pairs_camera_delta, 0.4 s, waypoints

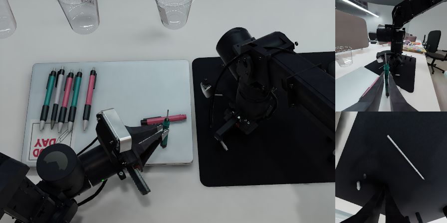R 152 27 912, 3 45 89, 74 -61 28, 3. L -12 33 810, 86 -47 18, 50 74 -45, 9. Camera 849, -2 -44 -90

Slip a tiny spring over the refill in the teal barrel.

R: position x=-2 y=-9 z=-20 rotation rx=-0.5 ry=+0.5 rz=-0.2 grip=-3 | L: position x=+0 y=+0 z=+0 rotation rx=+0.3 ry=+0.0 rz=+0.1 grip=-9
